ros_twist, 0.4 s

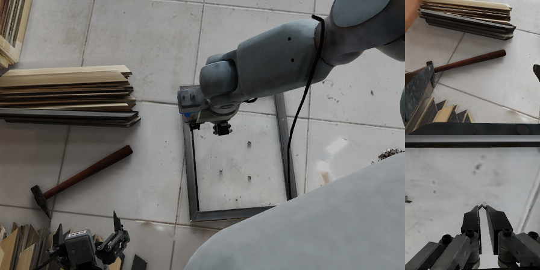R 420 -124 33, -1 0 -100, 97 -26 -1, 9. L 299 209 235, 80 -13 -58, -16 -99 0, 101. Camera 94 57 1204, 27 -11 -96, -39 -92 0

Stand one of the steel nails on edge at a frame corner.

right_twist: {linear: {x: -0.130, y: 0.104, z: 0.004}, angular: {x: -0.01, y: -0.02, z: 0.56}}
right_gripper: {position: 0.002}
left_twist: {linear: {x: 0.000, y: 0.000, z: 0.000}, angular: {x: 0.00, y: 0.00, z: 0.00}}
left_gripper: {position: 0.101}
